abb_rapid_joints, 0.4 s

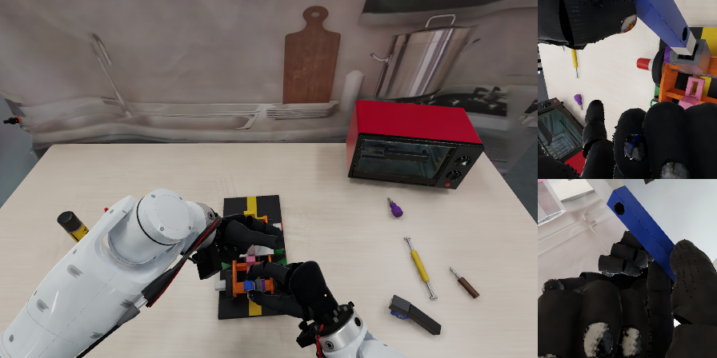R joints -96 -52 41 -103 -45 -12 -47, 300 27 208, -11 99 -2, -93 -11 -35, 10, tips 4 -145 188, 7 -163 181, -4 -127 90, 6 -125 86, 10 -127 69. L joints 72 -60 -56 -114 16 49 -47, 366 -15 204, -39 -88 -26, 61 -3 -79, 59, tips -47 121 192, -38 192 188, -11 134 94, -1 132 79, 10 126 67. Camera 93 -15 699, 68 1 -73, 0 -100 -2
T_ROB_R: MoveAbsJ [-96.3,-51.7,41.1,-102.9,-44.9,-12.0,-46.7], vmax, fine, tool0;
T_ROB_R: g_MoveTo 9.6;
T_ROB_R: Set_thumb [3.5,-145.0,187.8];
T_ROB_R: Set_index [7.2,-163.1,181.4];
T_ROB_R: Set_middle [-3.8,-127.0,90.3];
T_ROB_R: Set_ring [6.4,-125.2,85.7];
T_ROB_R: Set_little [10.3,-126.8,69.3];
T_ROB_L: MoveAbsJ [71.8,-60.3,-56.1,-113.8,15.9,48.8,-46.9], vmax, fine, tool0;
T_ROB_L: g_MoveTo 59.2;
T_ROB_L: Set_thumb [-46.7,120.9,191.7];
T_ROB_L: Set_index [-37.9,192.0,188.2];
T_ROB_L: Set_middle [-11.0,133.8,94.4];
T_ROB_L: Set_ring [-1.4,131.8,79.4];
T_ROB_L: Set_little [9.8,125.8,67.1];

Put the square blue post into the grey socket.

T_ROB_R: MoveAbsJ [-95.3,-53.1,40.7,-99.6,-45.5,-13.3,-47.7], vmax, fine, tool0;
T_ROB_R: g_MoveTo 0.0;
T_ROB_R: Set_thumb [3.3,-145.1,187.8];
T_ROB_R: Set_index [7.0,-163.4,181.6];
T_ROB_R: Set_middle [-3.8,-127.0,90.2];
T_ROB_R: Set_little [10.3,-126.7,69.4];
T_ROB_L: g_MoveTo 61.4;
T_ROB_L: Set_thumb [-46.2,120.8,191.9];
T_ROB_L: Set_index [-37.4,191.5,188.2];
T_ROB_L: Set_middle [-10.9,133.8,94.4];
